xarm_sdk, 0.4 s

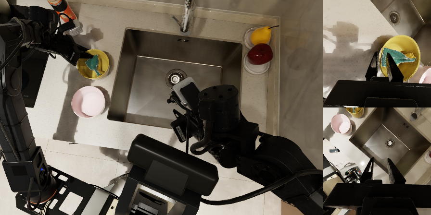R 334 6 227, 36 49 -79, 81 -59 0, 33. L 439 407 36, 39 -51 -77, -57 -78 24, 20. Camera 231 21 677, 19 8 -98, 39 -92 0
right.set_servo_cartesian([333.6, 5.7, 227.1, 179.7, -37.4, 54.1])
right.set_gripper_position(300)
left.set_servo_cartesian([439.4, 407.2, 36.3, 162.8, -36.6, -25.7])
left.set_gripper_position(176)

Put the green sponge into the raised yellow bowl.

right.set_servo_cartesian([333.7, 5.7, 227.3, 179.7, -37.4, 54.1])
right.set_gripper_position(305)
left.set_servo_cartesian([424.9, 433.7, 100.9, 163.7, -37.1, -25.8])
left.set_gripper_position(182)
